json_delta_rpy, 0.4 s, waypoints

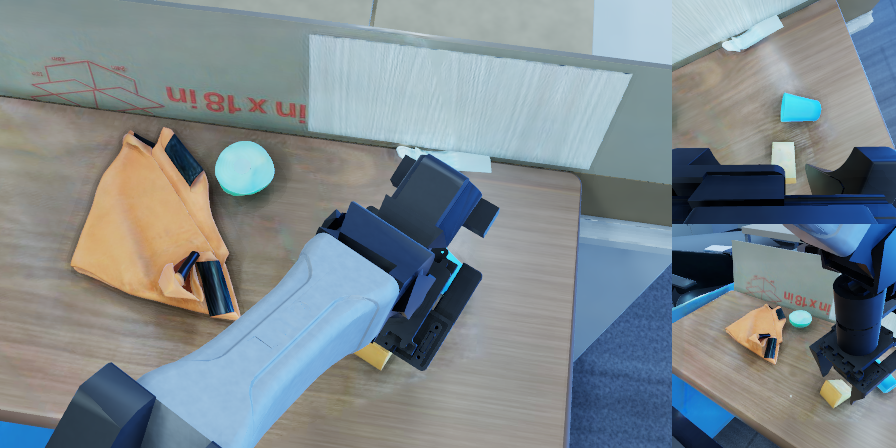R 283 -141 32, 27 -12 -96, -41 -91 0, 68. Camera 43 -140 823, 40 7 -91, 17 -99 0

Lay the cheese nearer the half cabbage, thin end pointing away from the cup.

{"arm": {"position": {"x": -4.5, "y": 2.3, "z": -12.4}, "rotation": {"roll": 0.9, "pitch": 1.9, "yaw": 0.6}, "grip": 0.68}}
